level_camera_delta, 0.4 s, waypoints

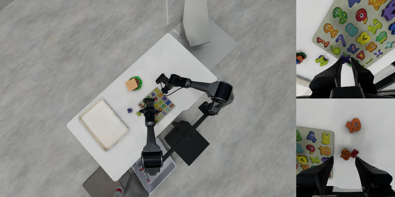R 153 885 193, 0 100 0, 67 0 74, 59. L 10 895 1, 1 100 -2, 100 -1 -4, 24. Camera 943, 0 99 12, 100 0 0

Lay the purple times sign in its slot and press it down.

R502501500500500499502 L579501497502555500495
